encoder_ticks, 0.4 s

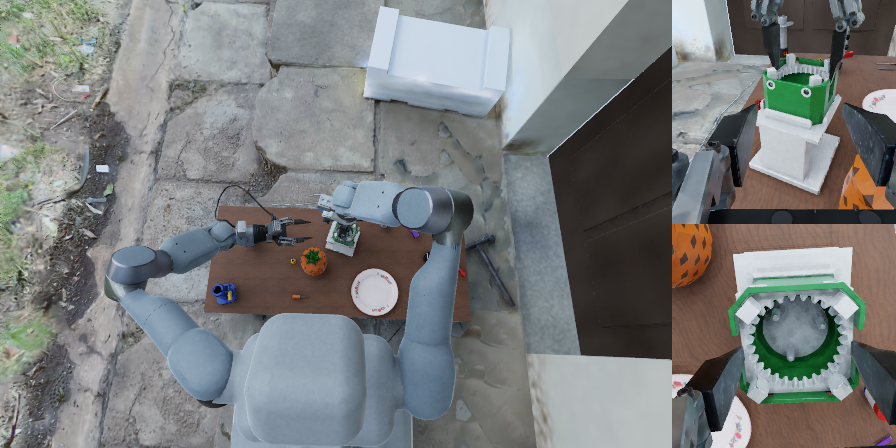R joints 51 87 -121 89 104 -34 -16, 453 -56 282, -1 0 -100, 96 -29 -1, 70. L joints -6 -39 92 -76 -74 -44 40, 444 74 310, 16 -97 -18, -99 -16 0, 55. Camera 70 -38 1529, 31 1 -95, 3 -100 0
2630,3037,668,3064,3229,1656,1862,70,1984,1608,3094,1183,1208,1546,2508,55

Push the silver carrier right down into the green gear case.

2613,3041,665,3055,3227,1661,1871,57,1984,1608,3094,1183,1208,1546,2508,55
